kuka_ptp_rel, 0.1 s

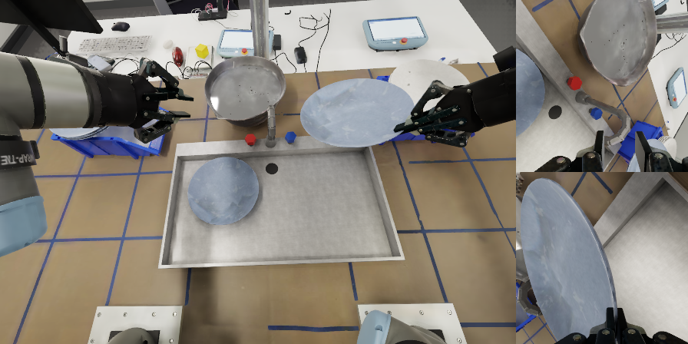R joints 64 -104 110 -97 -56 17, 474 -290 325, 24 50 -83, -62 -58 -53, 5. L joints -86 -76 -116 -44 60 -60, 514 147 380, 53 -47 -71, 61 -38 70, 31. Camera 227 -10 687, 41 4 -91, -2 -100 -6

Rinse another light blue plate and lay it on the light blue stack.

R: PTP_REL {A1 0.91, A2 -0.30, A3 -3.12, A4 3.00, A5 -0.84, A6 1.12}
R: GRIP(0.0)
L: GRIP(30.9)
